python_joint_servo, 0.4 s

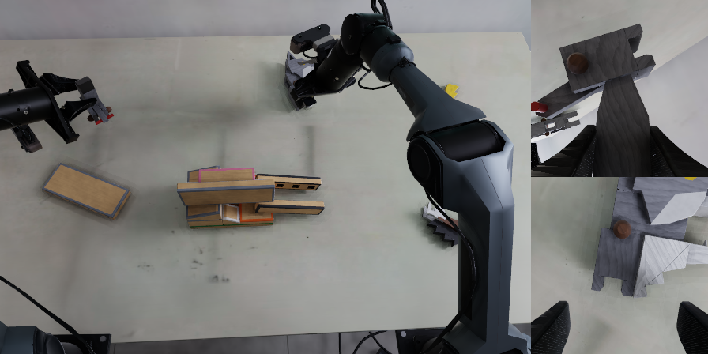R joints 15 139 -118 11 61 -20, 512 -129 68, 20 22 -96, 53 -84 -8, 72. L joints 24 122 -70 -81 51 -31, 476 329 114, 65 -56 -51, 76 55 35, 36. Camera 4 0 717, 44 -3 -90, -2 -100 2
right.servo_j([0.261, 2.420, -2.053, 0.187, 1.058, -0.351])
right.gripper.move(0.072)
left.servo_j([0.426, 2.123, -1.220, -1.420, 0.898, -0.539])
left.gripper.move(0.036)

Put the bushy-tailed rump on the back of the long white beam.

right.gripper.move(0.074)
left.servo_j([0.434, 2.175, -1.201, -1.528, 0.907, -0.438])
left.gripper.move(0.000)
